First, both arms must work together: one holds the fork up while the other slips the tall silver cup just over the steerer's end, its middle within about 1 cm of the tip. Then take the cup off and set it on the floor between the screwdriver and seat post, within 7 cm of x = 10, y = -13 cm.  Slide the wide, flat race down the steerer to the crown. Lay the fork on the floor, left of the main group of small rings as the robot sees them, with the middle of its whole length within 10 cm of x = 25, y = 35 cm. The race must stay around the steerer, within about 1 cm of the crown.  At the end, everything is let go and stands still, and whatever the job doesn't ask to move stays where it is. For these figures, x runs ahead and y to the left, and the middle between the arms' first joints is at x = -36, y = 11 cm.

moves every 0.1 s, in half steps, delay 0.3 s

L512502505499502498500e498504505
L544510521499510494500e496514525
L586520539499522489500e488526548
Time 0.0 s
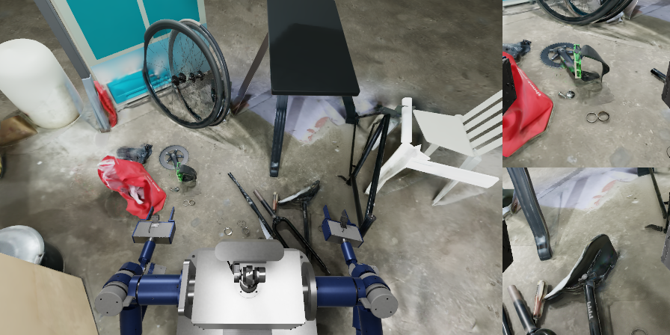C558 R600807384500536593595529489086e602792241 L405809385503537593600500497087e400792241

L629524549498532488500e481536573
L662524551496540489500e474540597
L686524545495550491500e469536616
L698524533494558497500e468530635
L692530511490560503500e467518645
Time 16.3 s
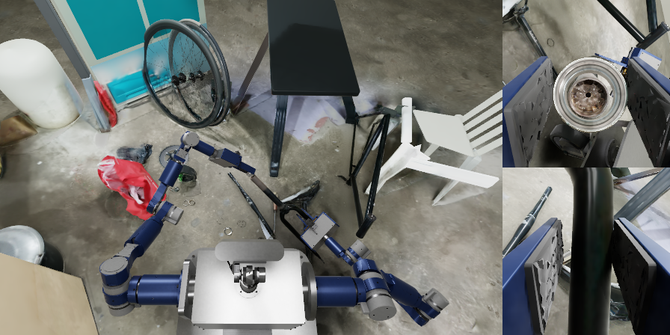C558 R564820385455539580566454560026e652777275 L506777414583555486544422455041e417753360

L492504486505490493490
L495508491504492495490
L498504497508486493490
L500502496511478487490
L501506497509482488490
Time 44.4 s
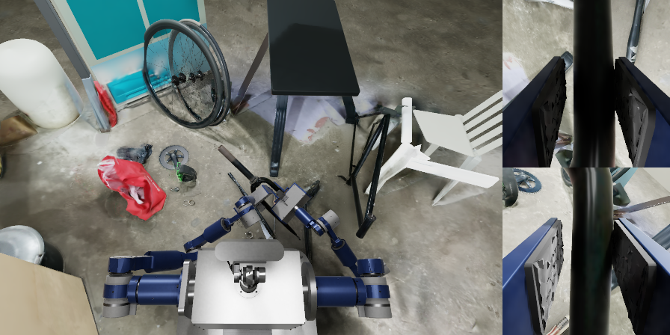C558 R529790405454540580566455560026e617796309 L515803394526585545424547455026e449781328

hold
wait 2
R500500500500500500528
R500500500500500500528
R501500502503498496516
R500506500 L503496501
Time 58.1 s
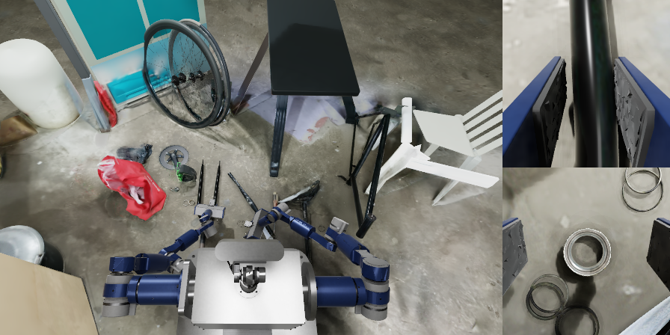C558 R502881384465593511532500595069e584780339 L452892426504581558599504488026e422794324

hold
R500510500 L500500500500500500514
R501520502 L500500500500500500511
R502524499 L500500500500500500512
R500524500 L500500500500500500506
R500524500 L500502500500500500508
R500524500 L500502500500500500506
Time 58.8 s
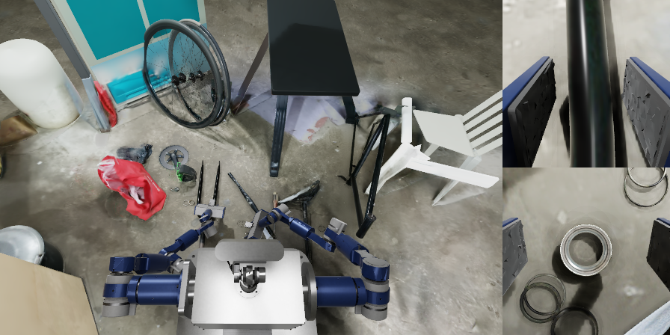C558 R503885384466593512531500595069e582780339 L452892426504581558599504488040e422794324

R500522500
R500520500
R500516500
R497514499
R499512498500500500494
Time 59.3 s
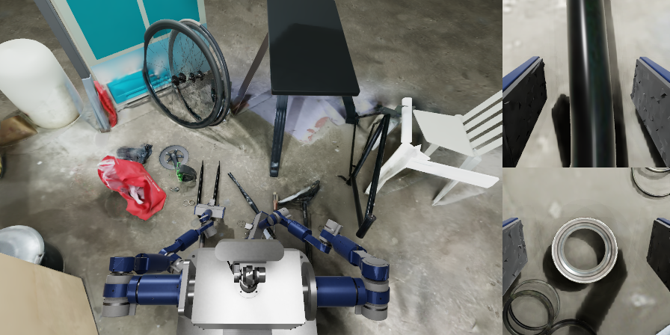C558 R503891384466593512531500595069e578781337 L452892426504581558599504488050e422794324

R500508500500500500494
R500504500500500500460
R498500501500500500460
R500500500500500500460
R500500500500500500460
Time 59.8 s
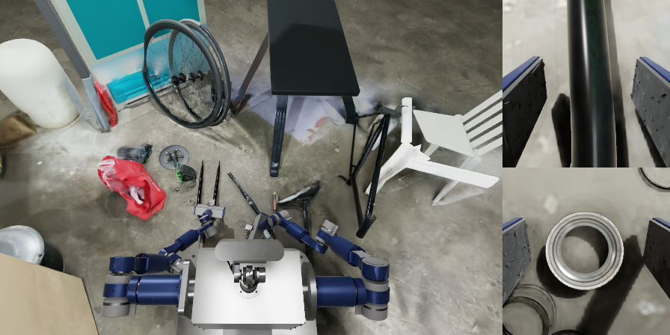C558 R503894384466593512531500595064e574780337 L452892426504581558599504488050e422794324

R500502500500500500460
R500500500500500500460
R502490499 L500486500
R502480499 L500474500
R506464499 L502452495488498500500
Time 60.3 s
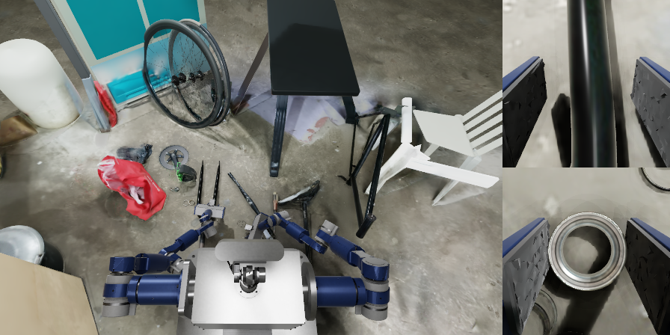C558 R503894384466593512531500595040e574780337 L452892426504581558599504488050e421794324

R509452500 L499434487477498499500
R510442501 L501422474469496499500
R511434499 L500414463465496499500
R511436499 L503414452462496498500
R509442500 L502418446463496500500
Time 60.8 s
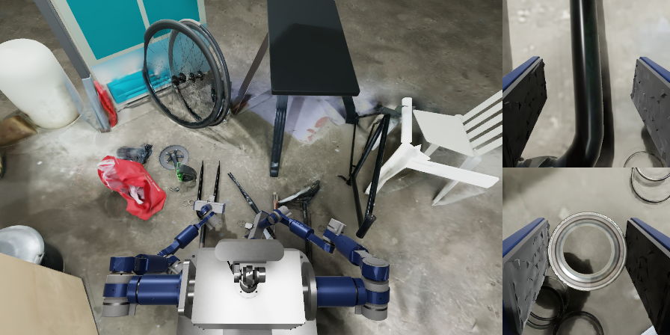C558 R502887383465593511532501595040e582781338 L453883424503586551599503488050e420795323

R505466502 L503454469479498500500
R504492503 L503488496
hold
hold
hold
